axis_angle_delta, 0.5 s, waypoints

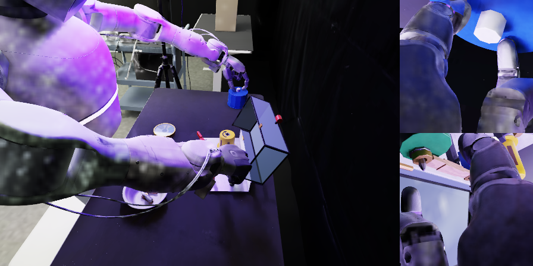R 545 -51 104, 9 37 -92, -97 -19 -17, 50, tips -54 -62 197, -51 -126 202, -27 -77 97, -7 -80 92, 12 -87 82. L 564 493 84, 17 -29 -94, 87 49 0, 32, tips -48 71 190, -46 118 195, -27 81 97, -7 82 90, 12 88 79. Camera 516 -567 653, -10 77 -63, 99 13 0

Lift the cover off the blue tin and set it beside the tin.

right position: 0.8 1.3 -2.0; rotation: -1.00 -0.09 0.00 0.5; gripper: 5.2; thumb: 0.0 0.0 0.0; index: 0.0 0.1 0.0
left position: 0.0 0.1 0.1; rotation: 0.04 -0.89 0.46 0.2; gripper: 0.0; thumb: 0.3 0.8 -0.3; index: 0.3 -0.8 -0.3
